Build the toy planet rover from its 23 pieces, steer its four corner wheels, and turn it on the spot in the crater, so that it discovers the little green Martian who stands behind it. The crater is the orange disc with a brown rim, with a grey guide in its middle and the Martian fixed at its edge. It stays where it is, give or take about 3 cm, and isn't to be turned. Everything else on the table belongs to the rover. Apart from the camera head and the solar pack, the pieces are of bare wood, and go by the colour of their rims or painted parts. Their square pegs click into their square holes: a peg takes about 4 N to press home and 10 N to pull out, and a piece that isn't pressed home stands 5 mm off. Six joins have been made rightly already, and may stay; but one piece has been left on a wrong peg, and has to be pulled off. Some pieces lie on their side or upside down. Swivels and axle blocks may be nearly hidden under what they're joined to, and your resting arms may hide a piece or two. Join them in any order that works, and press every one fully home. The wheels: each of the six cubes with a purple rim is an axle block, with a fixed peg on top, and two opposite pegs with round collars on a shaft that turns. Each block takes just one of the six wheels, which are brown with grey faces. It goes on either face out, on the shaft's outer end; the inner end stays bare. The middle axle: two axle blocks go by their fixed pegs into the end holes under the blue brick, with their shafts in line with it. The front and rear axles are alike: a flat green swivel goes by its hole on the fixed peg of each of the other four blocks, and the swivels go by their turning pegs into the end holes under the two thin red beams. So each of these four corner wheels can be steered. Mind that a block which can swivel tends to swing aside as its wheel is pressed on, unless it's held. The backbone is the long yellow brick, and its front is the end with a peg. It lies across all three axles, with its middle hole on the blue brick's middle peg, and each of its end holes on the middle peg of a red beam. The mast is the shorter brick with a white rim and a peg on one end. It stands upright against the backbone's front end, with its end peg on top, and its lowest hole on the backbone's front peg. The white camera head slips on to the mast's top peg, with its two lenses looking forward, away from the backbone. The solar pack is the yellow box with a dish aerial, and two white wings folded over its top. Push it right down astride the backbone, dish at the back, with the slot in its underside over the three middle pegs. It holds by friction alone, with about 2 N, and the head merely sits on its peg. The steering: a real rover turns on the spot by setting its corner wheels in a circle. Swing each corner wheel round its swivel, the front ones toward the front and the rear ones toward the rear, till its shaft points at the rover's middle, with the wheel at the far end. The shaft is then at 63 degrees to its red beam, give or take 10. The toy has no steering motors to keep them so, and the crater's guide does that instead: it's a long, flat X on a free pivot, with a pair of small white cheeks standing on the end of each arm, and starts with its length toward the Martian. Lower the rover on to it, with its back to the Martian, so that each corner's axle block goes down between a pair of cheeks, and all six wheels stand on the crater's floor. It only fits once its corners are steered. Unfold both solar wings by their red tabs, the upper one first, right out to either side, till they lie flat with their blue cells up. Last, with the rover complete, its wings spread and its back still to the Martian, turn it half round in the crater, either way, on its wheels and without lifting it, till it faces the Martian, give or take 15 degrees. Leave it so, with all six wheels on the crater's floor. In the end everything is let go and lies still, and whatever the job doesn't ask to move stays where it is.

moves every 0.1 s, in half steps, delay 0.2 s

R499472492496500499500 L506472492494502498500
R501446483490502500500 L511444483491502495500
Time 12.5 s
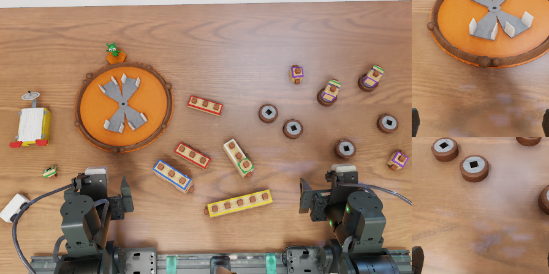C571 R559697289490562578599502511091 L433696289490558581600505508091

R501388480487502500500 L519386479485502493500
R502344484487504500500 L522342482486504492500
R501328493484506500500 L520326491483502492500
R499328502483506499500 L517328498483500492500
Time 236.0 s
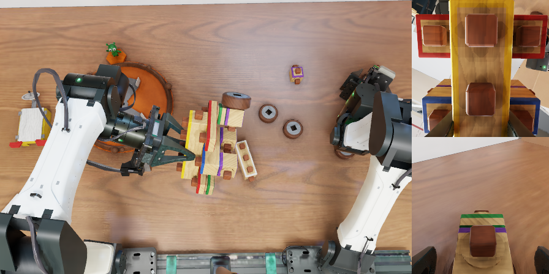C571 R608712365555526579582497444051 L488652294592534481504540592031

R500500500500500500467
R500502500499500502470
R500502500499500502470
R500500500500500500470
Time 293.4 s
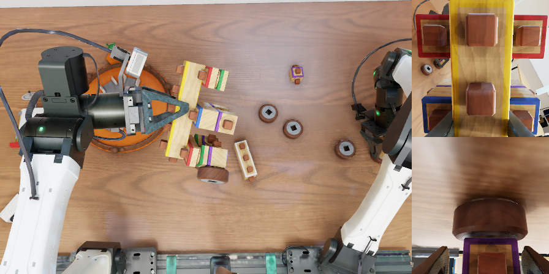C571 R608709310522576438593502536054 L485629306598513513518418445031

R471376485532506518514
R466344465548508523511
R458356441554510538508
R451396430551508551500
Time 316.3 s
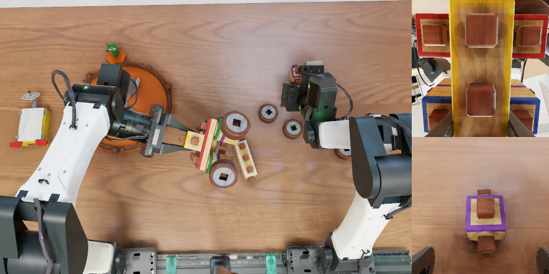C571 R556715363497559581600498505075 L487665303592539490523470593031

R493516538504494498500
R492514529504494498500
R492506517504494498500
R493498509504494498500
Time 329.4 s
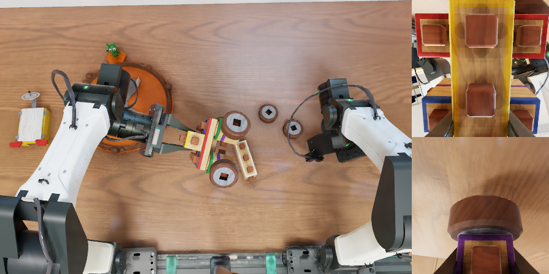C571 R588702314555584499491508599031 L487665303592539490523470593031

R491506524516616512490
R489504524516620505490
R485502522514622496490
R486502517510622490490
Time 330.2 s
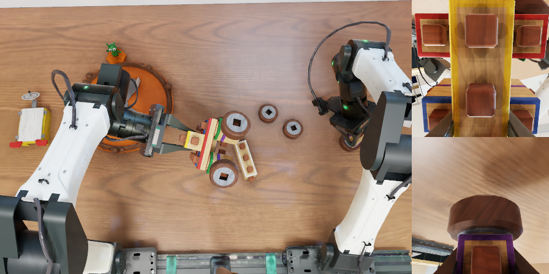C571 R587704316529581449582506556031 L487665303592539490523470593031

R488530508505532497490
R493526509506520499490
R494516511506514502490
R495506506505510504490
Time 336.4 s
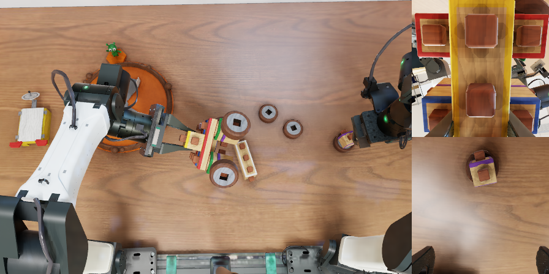C571 R586683309494599510599504514075 L487665303592539490523470593031

R483466522609480553500
R485444509616476533500
R485430496622476520500
R486440486613476505500
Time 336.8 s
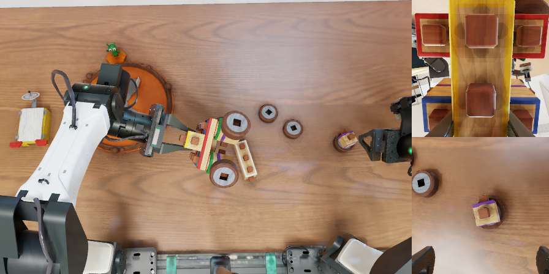C571 R591685311473577558596520519075 L487665303592539490523470593031

R486456482601476498500
R487516487572478499500
R489566494551480500500
R475610493527484508500
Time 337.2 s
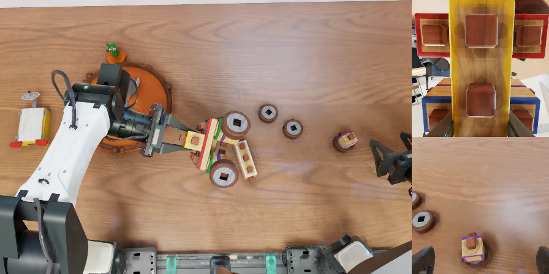C571 R595683310472539588595501530075 L487665303592539490523470593031

R463628486513488510500
R456602481507492511500
R456578478504494508500
R468536485505496507500
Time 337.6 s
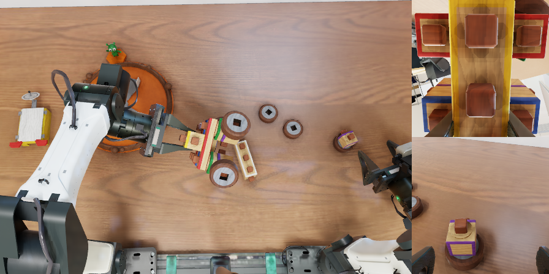C571 R593704309467530589594499535075 L487665303592539490523470593031

R479510491505496504500
R487494497506496502500
R490492497506496502500
R490492497506496502500
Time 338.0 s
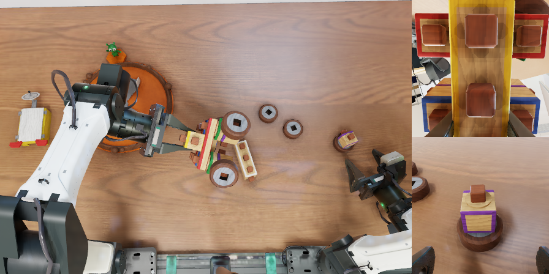C571 R590710307466530589594500535075 L487665303592539490523470593031

R490492497506496502500
R491494498
R493496499
R496498499
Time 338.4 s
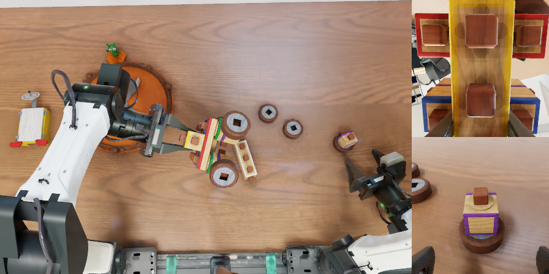C571 R589709307465528589593500537075 L487665303592539490523470593031

hold
hold
hold
hold
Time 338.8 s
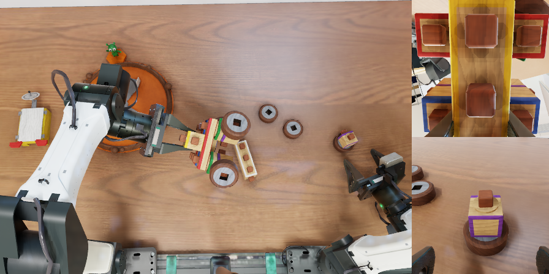C571 R589709307464527589593500537075 L487665303592539490523470593031

R498504509
R496508515498502499500
R488514528498502503500
R477520538494504508500
R474526546488506516500
R476530547483508522500
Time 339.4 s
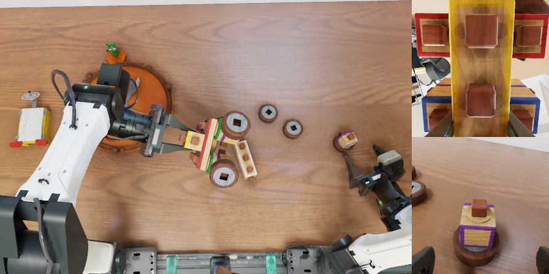C571 R589708312466523591591486538075 L487665303592539490523470593031

R485528542484510520500
R491524537485512516500
R503518525488512511500
R508512519491510508500
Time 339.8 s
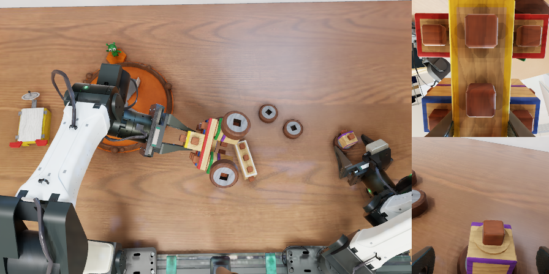C571 R584711317464524590592493539075 L487665303592539490523470593031

R512508514493508505500
R510504513497506500500
R508504512
R508504512
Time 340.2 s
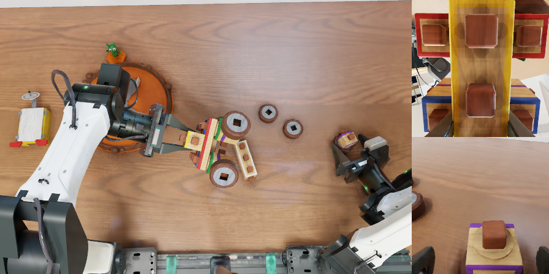C571 R584712318465525590593498537075 L487665303592539490523470593031

R507504511
R505502507
R503502502
hold
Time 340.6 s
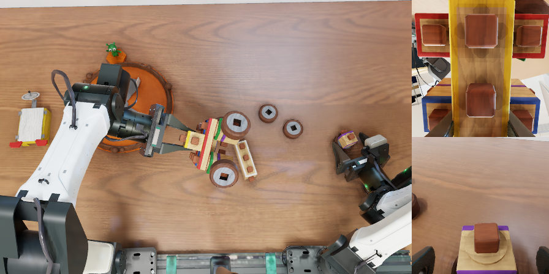C571 R584712320467526591594497535075 L487665303592539490523470593031

hold
hold
hold
R500498500500498500460
R500498500500498500460
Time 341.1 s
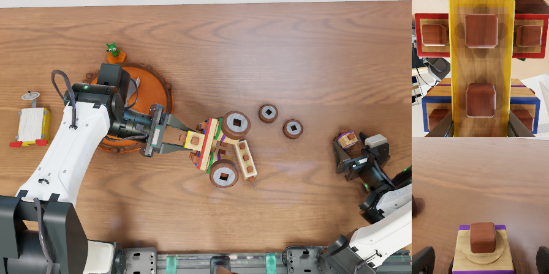C571 R585713320467526591594497535075 L487665303592539490523470593031

R498498499500498500460
R498496499501500498464
R498496499501500498470
R498496499501500498470
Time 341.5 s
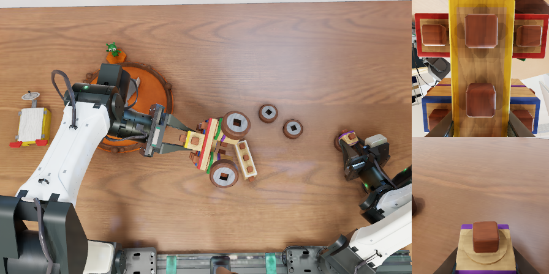C571 R585713320467527591594498535031 L487665303592539490523470593031

R498496499501500498470
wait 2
R500486500 L487512510487490500490
R500476500 L475526521476480501490
R499456502 L460536525464472500490
R494444501500498500490 L454544522457470499490
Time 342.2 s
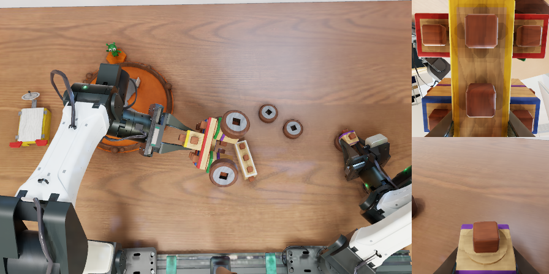C571 R585711320467526591594497535031 L485666304592539492520472594031

R467432510503486500490 L464534510466480498490
R439430516505476497490 L474520500477490497490
R395438519508458496490 L489510494487496497490
R369440521511446496490 L495504496
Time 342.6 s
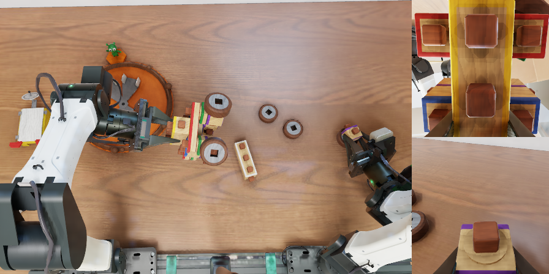C571 R580701321461527588591498541031 L478670308592538498507488599031

R350444512511440499490
R345442502513436500490
R343452485512436502490
R340464473510434503490
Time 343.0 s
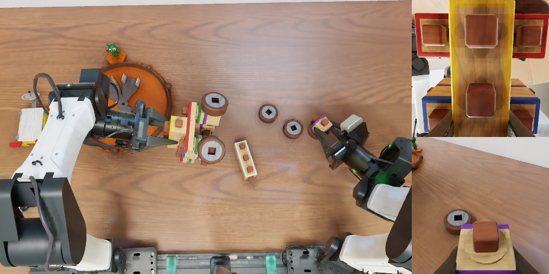C571 R555693322435524572573493568031 L478671308592538498507489599031

R344482453509434505490
R347494442509434505490
R356508427505436507490 L501504496
R363518415499436507490 L500504497
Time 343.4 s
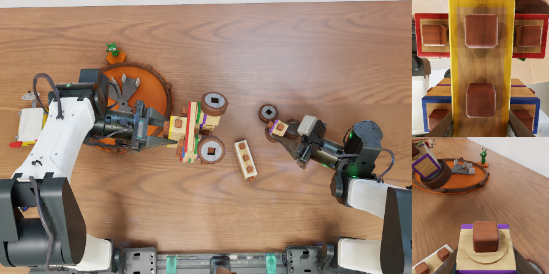C571 R528689315412519544542486590031 L478671308593538498507488599031

R386516422496448505490 L500504497
R404516434492460504490 L501504498
R433508465493478502490
R455508490490492500490
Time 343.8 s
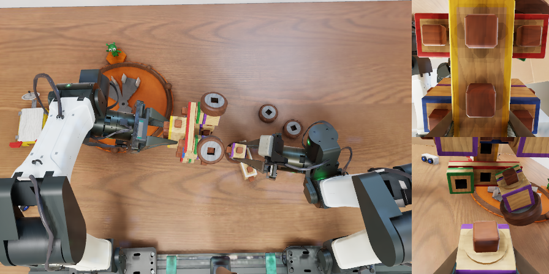C571 R507690301402515513510482598031 L478671308593537498507489599031

R477504510493502499490
R489502517496504499490
R494506518496504499490
R495506516496504499490
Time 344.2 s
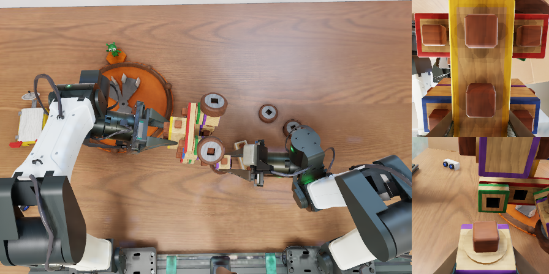C571 R502690298401515507505483598031 L478671308593537498507490599031

R496506515494504498490
R494504513496504499490
R497504510
R498506506
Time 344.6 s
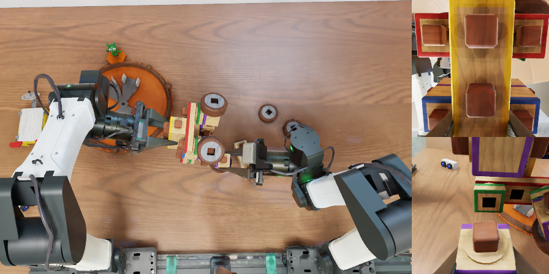C571 R501690299402515508506484599031 L478671308593537498507490599031

hold
hold
hold
hold
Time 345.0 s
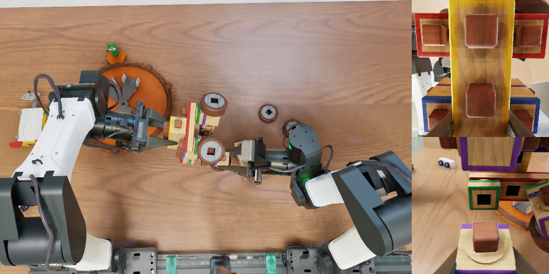C571 R501691300402516509507486599031 L478671308593537498506490599031

hold
R492500501499498504490
R484502500498496509490
R477506500494496508490
R474508497489496504490
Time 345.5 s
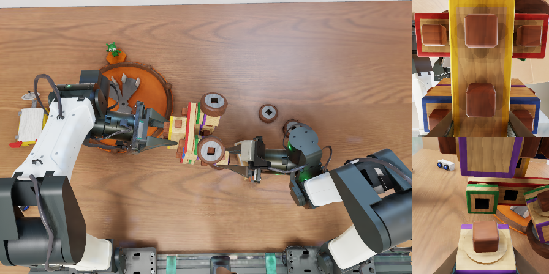C571 R500690301401513509506482598031 L478671308593537498506490599031

R476502499492498501490
R479500501
R488500503
R495502503
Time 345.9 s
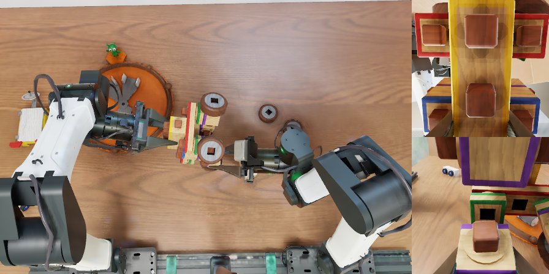C571 R495691300401511505503485599031 L478671308593537498506490599031

R499502504
R500504503
hold
hold
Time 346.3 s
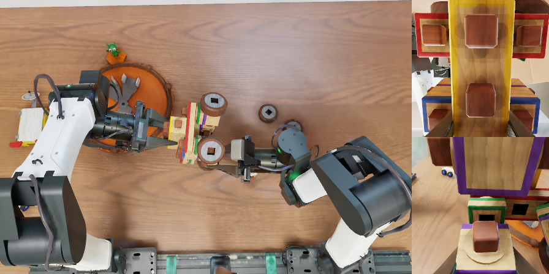C571 R494691300401511506504486599031 L478671308593537498506490599031

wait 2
R497500500
R494500501
R492500501
R492500501
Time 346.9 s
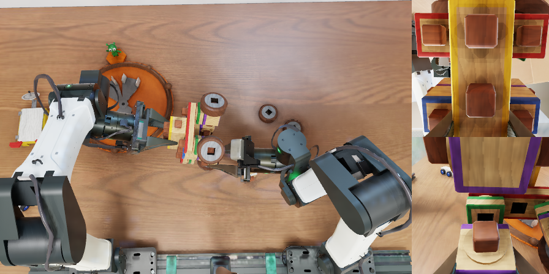C571 R494691300401511506504486599031 L478671308593537498506490599031

R494500501
hold
hold
hold
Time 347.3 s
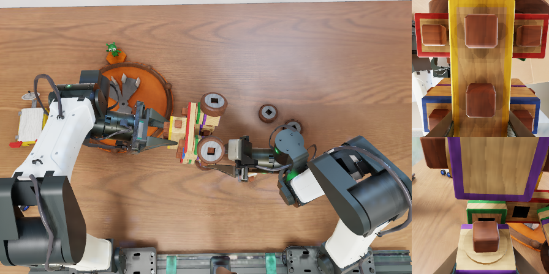C571 R493691300401511506504486599031 L478671308593537498506490599031

R497500500
R496500502
R493500502
R493500502
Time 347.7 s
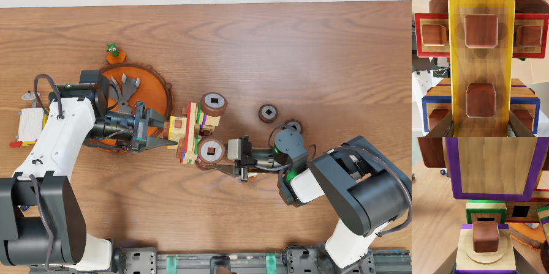C571 R493691300401511506504486599031 L478671308593537498506490599031

R494502501
R494500501
R496500499
hold
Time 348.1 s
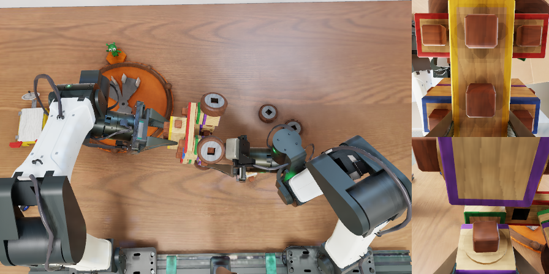C571 R492691301401511506505486599031 L478671308593537498506490599031

hold
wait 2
R497500500500502500490 L503498500
R494498501500502497490 L504498501500500497490
R491494498 L507494501499500494490
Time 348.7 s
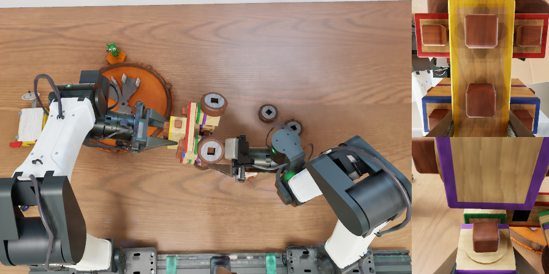C571 R491691301401511507505486599031 L478671308593537498506490599031

R488488496504500498490 L511488499497500490490
R487482497509498502490 L514480498498500486490
R484478495510498503490 L520474498498500483490
R482476496510496503490 L521472499498500480490
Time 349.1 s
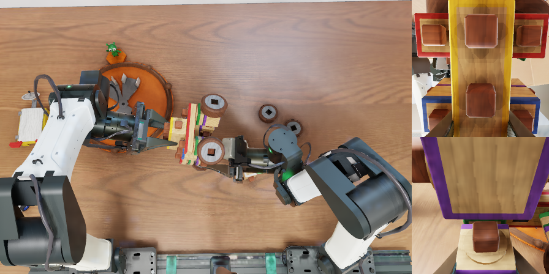C571 R490692300401514507505489599031 L478672307592539498507490599031

R481474495512496504490 L522470497496500479490
R485474496511496506490 L522470497498500480490
R485476496511496506490 L521470499498500480490
R485476496511494506490 L521470496496500479490
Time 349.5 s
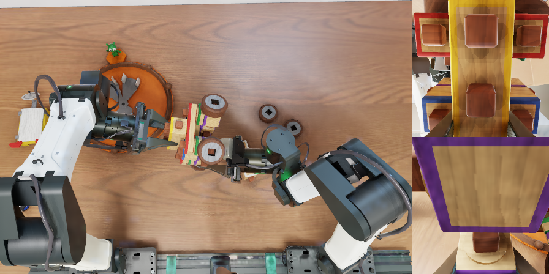C571 R489692300401514507506489599031 L478672308592538498506491599031

R487476494509494505490 L521470496498502480490
R487476494509494505490 L521470496498502480490
R485476493511494506490 L521470496498502480490
R485476496511494506490 L522470497498500480490
R487476494509494505490 L522470497498500480490
R488482496508496503490 L520472498498502480490
R492486497505496504490 L519474495498502483490
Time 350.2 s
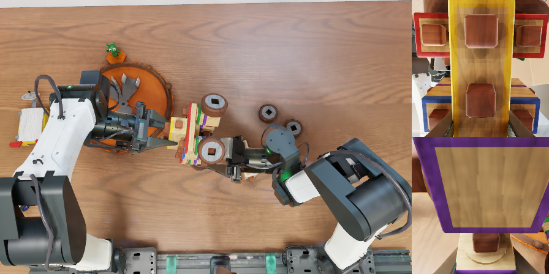C571 R489692301401514508506489599031 L478672308592538498506491599031

R494492498493496502490 L517478498500502484490
R498498499480496502490 L514480498500500487490
R498498499465492503490 L511484499500500490490
R500498497449490503490 L510488497499500492490
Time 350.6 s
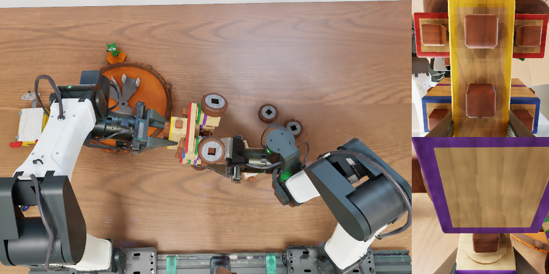C571 R489692301401514507506492599031 L478672308592538498506491599031

R500496497442488505490 L507490498499500494490
R498494496438488504490 L506492499
R500494497445488505490 L506494499500500497490
R500492497453490504490 L503494500
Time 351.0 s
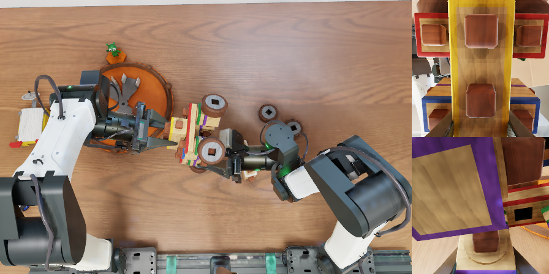C571 R489692300401514500502518598031 L477673308592539498506490599031

R501492498470492502490 L504494498
R501492498483496502490 L506492499
R503490500493496502490 L506492499
R503492500 L506492499
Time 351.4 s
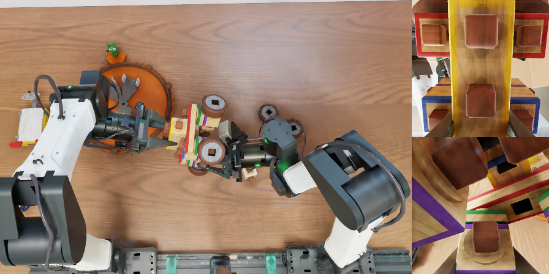C571 R489692299401513494500537593031 L477673308592540498506490599031

R503492500 L506492499
R503492500 L506492499
R500492500 L506494499
R500494500 L503494500
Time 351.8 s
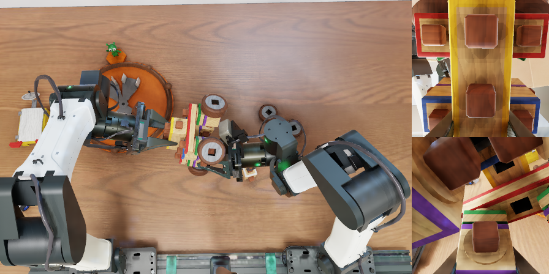C571 R489692299401512494499539592031 L477673308592539498506490599031

R500494500 L503496500
R500496500 L503496500
L503496500
hold
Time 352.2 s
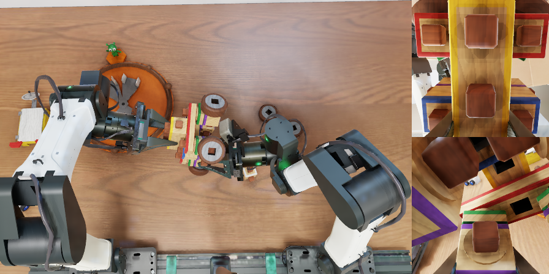C571 R489691299401512493498539592031 L478673308592538498506491599031

hold
R498500499 L500500500
R498502499500500500490 L500502500499500502490
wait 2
R500502500500500500520
R500502500500500500520
R500502500500500500517
R500506497 L493506502
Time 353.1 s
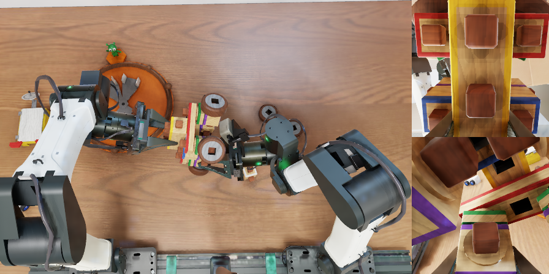C571 R489691300401511493498538592049 L479672308593537497506491599031

R501506498 L493506502
R501506498 L493506502
R501506498 L494506501
R501506498 L494506501
R501504498 L497506500
R501504498 L497504500
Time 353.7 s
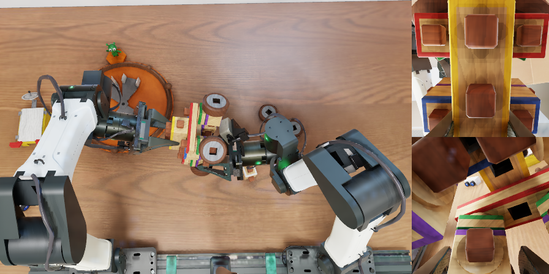C571 R489691300401511493497538592049 L479672307593537497506491599031

L497504500
hold
R517502501
R534500502
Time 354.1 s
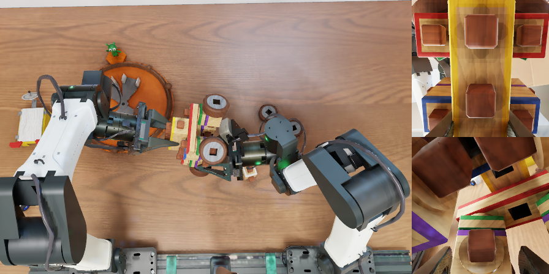C571 R489691300401511492497538592049 L478673307592539497507492599031

R560496502
R580490505
R582476503509498502524
R577474497513494503524
